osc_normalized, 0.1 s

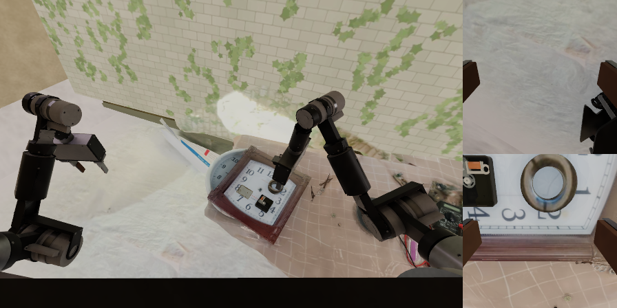R 520 -192 144, 0 0 -100, 82 -57 0, 68. L 554 471 152, -1 2 -100, -3 -100 -2, 74. Base. Camera 135 -6 807, 60 -1 -80, 0 -100 1

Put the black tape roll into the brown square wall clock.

[-0.043, -0.025, 0.045, 0.000, 0.000, 0.000, -0.85, 0.000, 0.000, 0.000, 0.000, 0.000, 0.000, -1.00, 0.000, 0.000, 0.000]
